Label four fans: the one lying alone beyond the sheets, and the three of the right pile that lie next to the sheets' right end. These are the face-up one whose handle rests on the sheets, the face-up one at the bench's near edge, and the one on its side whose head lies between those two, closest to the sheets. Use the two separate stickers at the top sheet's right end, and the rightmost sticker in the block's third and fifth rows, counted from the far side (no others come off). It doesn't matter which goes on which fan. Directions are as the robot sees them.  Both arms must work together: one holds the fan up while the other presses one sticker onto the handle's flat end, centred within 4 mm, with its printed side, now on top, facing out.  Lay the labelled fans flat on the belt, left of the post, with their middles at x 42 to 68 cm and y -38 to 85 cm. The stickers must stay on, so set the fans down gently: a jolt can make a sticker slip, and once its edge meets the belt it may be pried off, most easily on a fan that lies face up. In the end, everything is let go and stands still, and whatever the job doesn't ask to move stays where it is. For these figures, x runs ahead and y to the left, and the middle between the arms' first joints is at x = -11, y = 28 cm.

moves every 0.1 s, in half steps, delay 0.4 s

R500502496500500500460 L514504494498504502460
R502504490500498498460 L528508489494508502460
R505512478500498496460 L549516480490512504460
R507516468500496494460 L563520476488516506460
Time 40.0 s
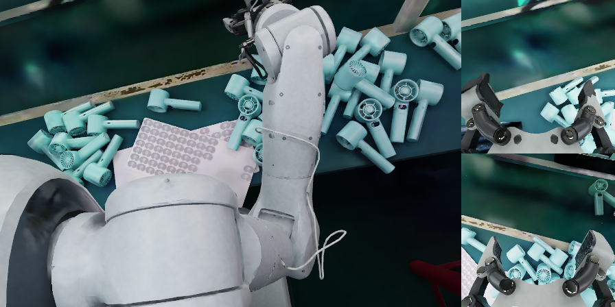C573 R483642361467559574592501540121e494636241 L311643333509561579599498490121e343634222

R505516468500496494460 L559520478490516504460e483494465
R507518466500496492469 L559518478490516504466e475492463
R507520460500496492485 L563520474488518508482
R507522458500496492495 L565520474488518506493
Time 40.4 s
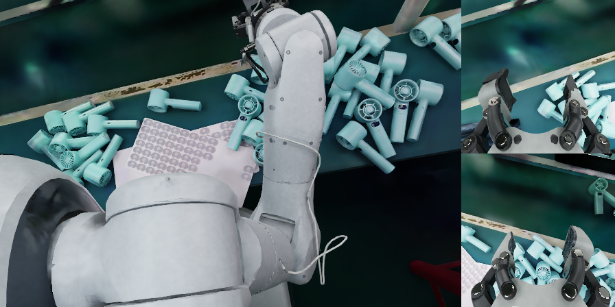C573 R483643359467560573591499541072e494636239 L317645330512565575599500484071e343633220

R507522458500496492500 L565520474488516506500
R508520456500494492500 L567520474488518506500e467490473
R509520458500494492500 L567518476490518504500e457486473
R509520458500496490500 L563520472490520506500
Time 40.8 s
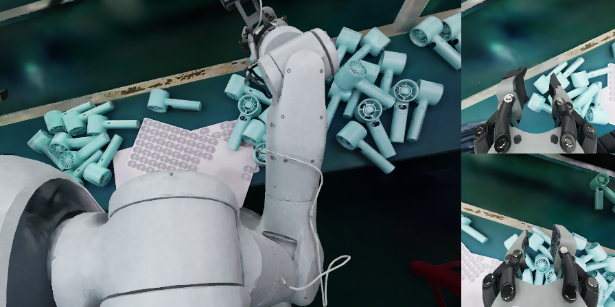C573 R485646352468561573590494544035e495635231 L329648325518571568596502473031e341633214

R506520456500496490500 L569520472490520506500
R507518458500496492500 L565518474490520506500e470490493
R507518458498496492500 L565518474490520504500e460488497
R506518456498496492500 L565520472490520506500
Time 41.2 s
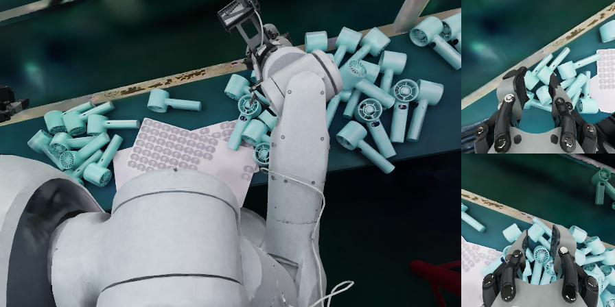C573 R486649344469562572588489547035e495633222 L341652320522577560592503462031e336631210

R507518458500496492500e514472451 L567516476490520506500
R507518458500496492500e518466451 L567514478492520506500e468492515
R506520456498494490500 L569514478494520504500e461490517
R507518458498494492500 L563516476494522506500
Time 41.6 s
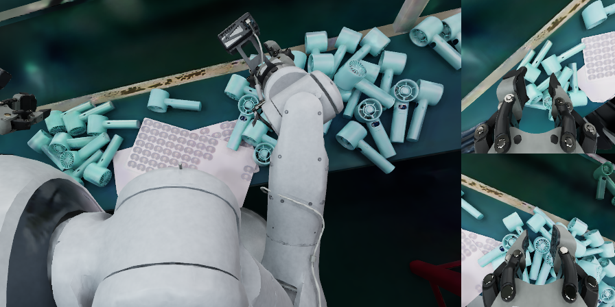C573 R487652337471564571585483550035e494629214 L354656315527582551587503450031e332629209

R507516458500496492500 L565516476494520506500
R507518458500496490500e514460455 L565516476492520506500e481496531
R505518458498496492500e521458459 L565516476492520504500e475494537
R505518458498494490500 L559518478494522506500
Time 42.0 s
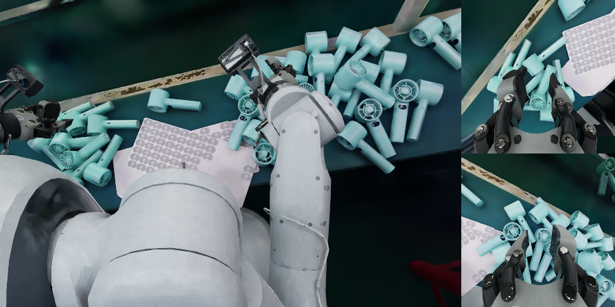C573 R488655329472565570582478552035e496624205 L367660310530586542579503439031e327628212

R507516458500494490500 L565520476494522506500
R507516460498496492500 L565518478494520504500e495500540
R507518458498496492500e509458466 L565518478494520504500e490496548
R505516458500494492500e511454466 L561520476494522508500
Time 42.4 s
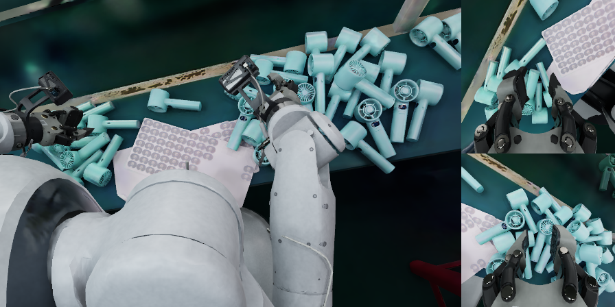C573 R489658322474567570579473555035e497617197 L379663305532589534570502428031e325628218

R505518458498494492500 L557518478494520506500
R505518458498496492500 L563516480496522506500e508500548
R504518456500496490500 L563520478496524508500e504496558
R503516462498496492500 L551516480498522506500
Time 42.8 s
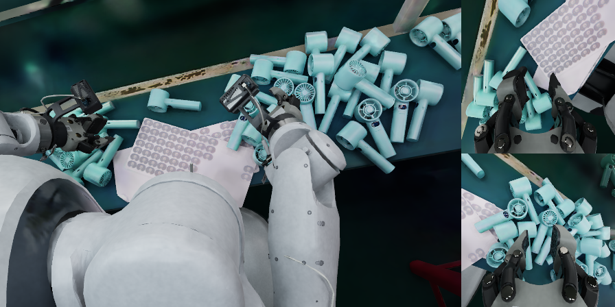C573 R491660314476568570576468557035e497611190 L391667300532591525559501419031e325628225

R503518458498496492500 L553518480496520506500
R504518456500494490500 L561522478496524508500e522496555
R503518462498496494500 L549514484498520504500e506488558
R505518460498496492500 L544516489500522508500
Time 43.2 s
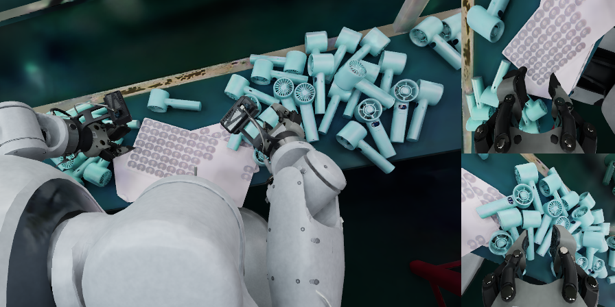C573 R492663307478569569571463560035e497603185 L403671296531593517546501411031e328629234

R506520452500496490500 L551522482498526510500
R506528442498496488500 L563524476498530510500e540488563
R508530442498494488500 L557524480498530512500e536482569
R506528446498494488500 L550526486500530514500
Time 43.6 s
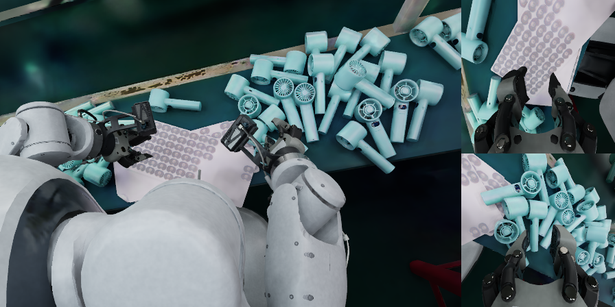C573 R493666300480570568567459562035e497596181 L413674292529595511533500406031e332628243

R506530446496494488500 L548526486500530512500
R504530450498494490500 L540528487500530514500e542476557
R504530454498496488500e476484489 L534528489502528514500e538468563
R503532462498496488500e472496491 L524528497507528516500
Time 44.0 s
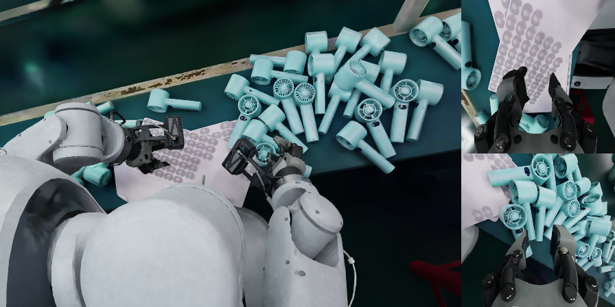C573 R494670291484571568560452564035e495588177 L424679288523597504513501401031e339626253

R503528474500496490500 L518528495505528516500
R501518484500498494500 L510518498502518510500e525474537
R500518490498496494500 L504516502502514510500e519468543
R500520494500496492500 L498518508506518512500
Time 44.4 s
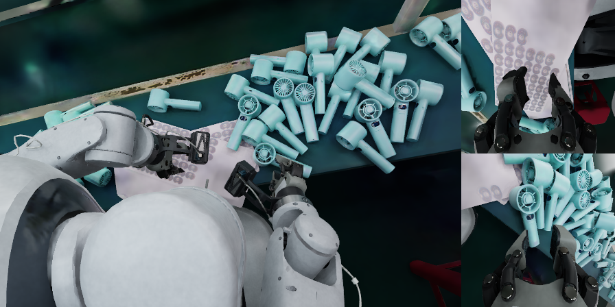C573 R495675282487573567552448567035e493583175 L432685285515599501493502400031e348622263

R500518496500496492500e482516499 L502516502504518510500
R498514500500496494500e478518499 L502514502502512508500e521474529
R502512504500500494500 L502512502502510508500e519468533
R502512504500498494500 L498510508504512508500
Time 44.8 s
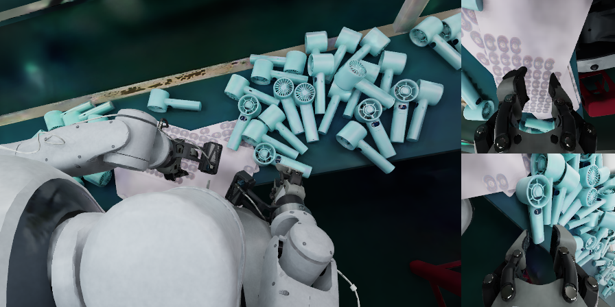C573 R495679279490574566548445569035e491584175 L433689285507600501479502402031e353618269

R498512504 L498510504502508504500
R500512504500498496500 L500512502
R500508504 L500508502e507476522
R498504504 L502506500e509470526
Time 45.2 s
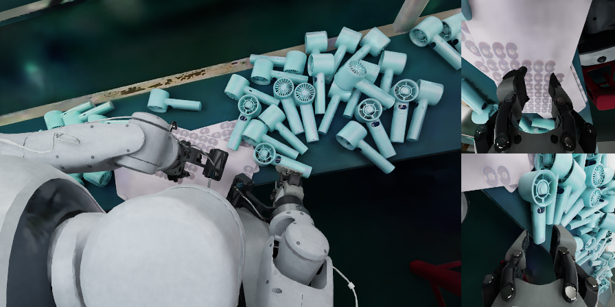C573 R496683279493575566543443570035e489587175 L434692285501600502469502405031e357613274

Re490508500 L498500508
Re490506500 L498500504
hold
hold
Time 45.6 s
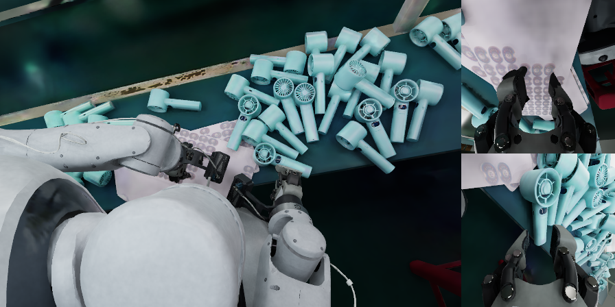C573 R496684280493575566541442570035e489588175 L434694284501600501469502405031e358612276

hold
R500504504 L500502500
R500508508 L500504500
R498510508 L500504500
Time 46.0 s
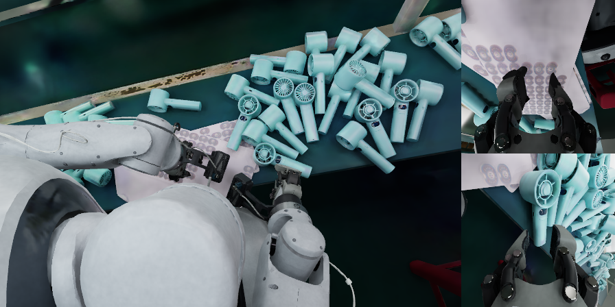C573 R495684280493575566541442570035e488589175 L434694285500600502468502405031e359610277

R498510508 L500506500e506484512
R496510508500502502500 L500506498e507482516
R496508508 L496504504
R496510508 L496504502
R498510508 L498506500
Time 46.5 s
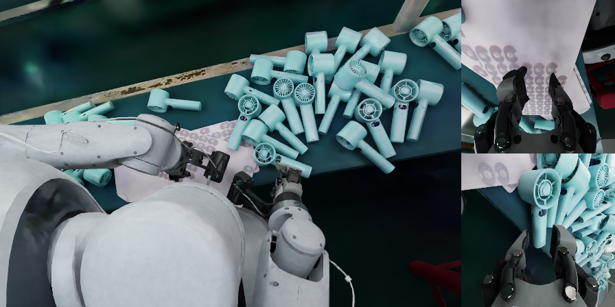C573 R496685281494575566541442570035e488591176 L434694285501600502468502405031e359609278

R496510508 L498506500
R496508510 L498506502e506488508
R496510510 L500506500e508486510
R498510508 L498504504
